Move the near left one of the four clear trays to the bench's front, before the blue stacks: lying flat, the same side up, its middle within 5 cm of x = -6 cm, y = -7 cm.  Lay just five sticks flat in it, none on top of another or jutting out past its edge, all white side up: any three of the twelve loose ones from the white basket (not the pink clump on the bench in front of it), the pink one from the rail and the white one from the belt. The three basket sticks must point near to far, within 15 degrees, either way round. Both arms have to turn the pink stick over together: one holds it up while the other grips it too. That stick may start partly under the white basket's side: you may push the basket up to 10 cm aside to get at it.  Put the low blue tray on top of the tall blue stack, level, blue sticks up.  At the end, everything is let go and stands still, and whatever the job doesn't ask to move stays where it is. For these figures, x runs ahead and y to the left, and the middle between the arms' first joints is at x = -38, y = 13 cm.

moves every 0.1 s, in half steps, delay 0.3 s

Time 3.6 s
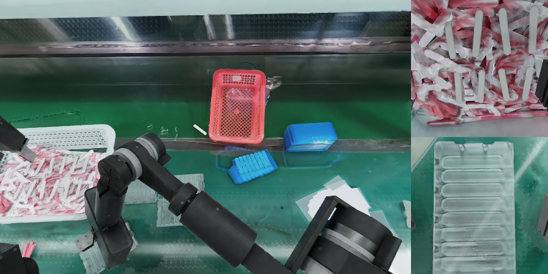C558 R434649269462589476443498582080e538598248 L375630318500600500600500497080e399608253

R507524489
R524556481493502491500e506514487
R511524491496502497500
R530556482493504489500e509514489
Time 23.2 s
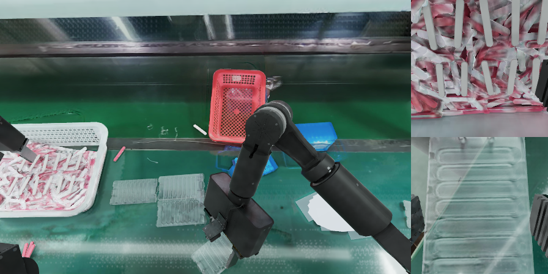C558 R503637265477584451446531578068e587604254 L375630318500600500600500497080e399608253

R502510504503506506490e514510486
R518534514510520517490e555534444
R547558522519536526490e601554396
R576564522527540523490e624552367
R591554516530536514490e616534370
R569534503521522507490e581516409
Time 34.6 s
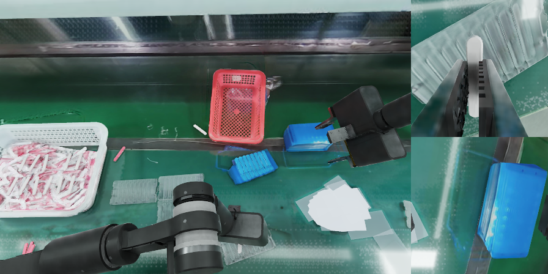C558 R569626323473594522480472594081e635592243 L516648273530595496594470486007e417606249

L502504498e497494510
Le498494512
Le498494512
Le498494512
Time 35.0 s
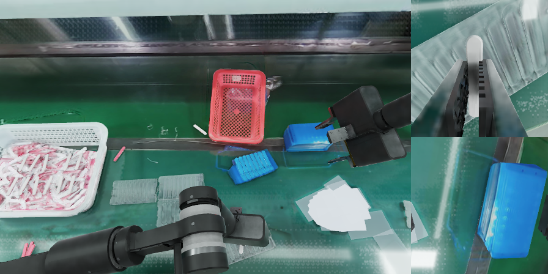C558 R569626323473594522480472594081e635592243 L517652273530595496594470486007e417607248

L496488501500502502514
L490478503500502502513
L493480505500500500506e503504490
L496490502e504506485
hold
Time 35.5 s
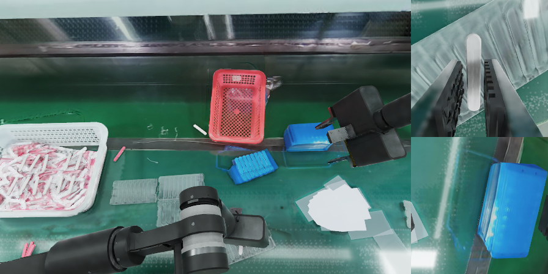C558 R569626323473594522480472594081e635592243 L516651272529596495595471486016e417607248

hold
hold
hold
L461504523501500504500e477506509
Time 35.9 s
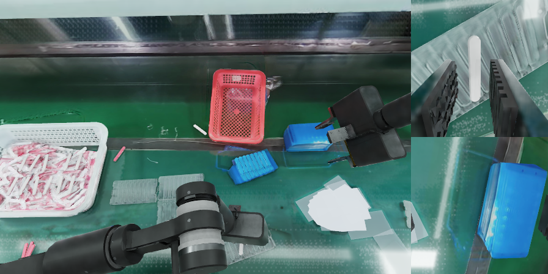C558 R569626323473594522480472594081e635592243 L515649273529596496595471486020e416607248

L359506581500500512500e419514531
L238492643501498522500e350516556
L318488602502498516500e394506540
L276462612506496517500e372494543
L186416629509500521500e325482549
L280438595510496515500e373482535
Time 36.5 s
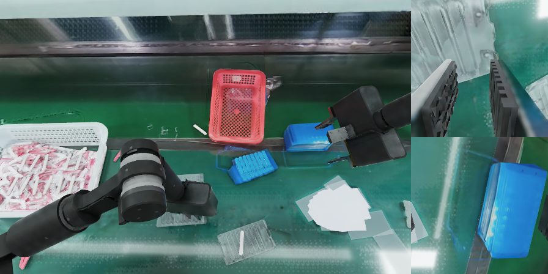C558 R569626323473594522480472594081e635592243 L484648290520598495597480485020e400608254

L325434563512496513500e398476523
L344436542507500511500e414478517
L411464530505496505500e449486511
L481492507
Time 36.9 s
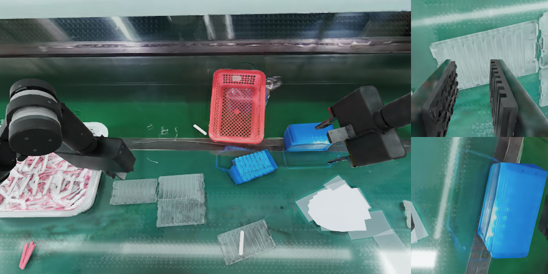C558 R569626323473594522480472594081e635592243 L437635309508600500598492484020e375606262

hold
hold
hold
L457526495498498500500e473516477
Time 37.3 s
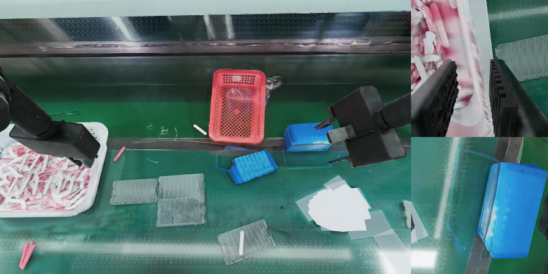C558 R569626323473594522480472594081e635592243 L422628313504600502599496485020e364604262

L359578482497490504500e411542421
L280608464495484511500e369550378
L301588457494486513500e387534392
L404540472497492506500e447512446
L477510491
hold
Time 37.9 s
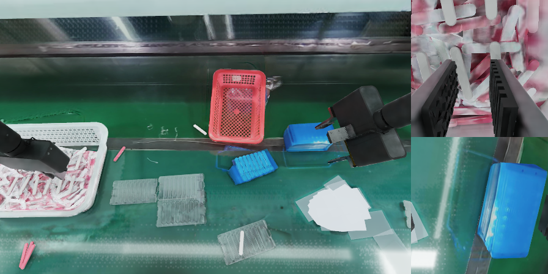C558 R569626323473594522480472594081e635592243 L393643309501600500600499491020e350610249

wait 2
L506508499e504502499
L514526498498498500500e509508493
L514530498e511508493
L508518497e505506493
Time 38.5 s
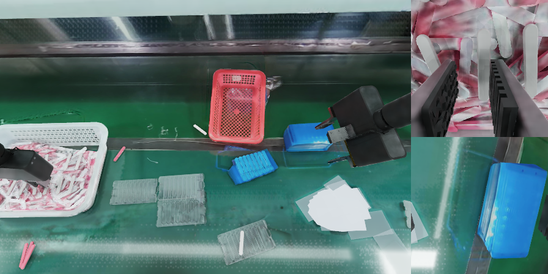C558 R569626323473594522480472594081e635592243 L385646307499600500600501493020e344611243

L502504498
hold
hold
hold
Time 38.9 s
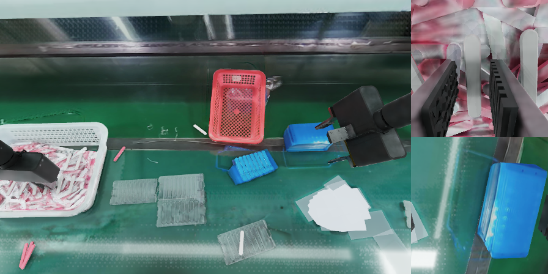C558 R569626323473594522480472594081e635592243 L387650307499600499600501493020e345612242

L500502500500500500480
L500500500500500500480
L500500500500500500494
L500500500500500500494
L500500500500500500494
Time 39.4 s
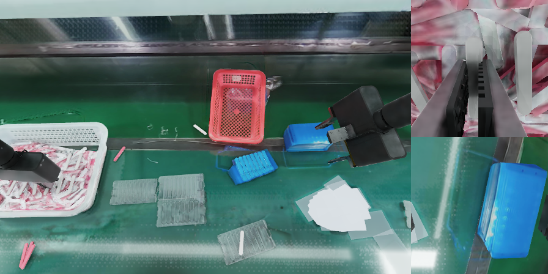C558 R569626323473594522480472594081e635592243 L388650307499600500600500493007e346612242

L500488500
L498478502
L501476504
L501486504
L500496502
hold
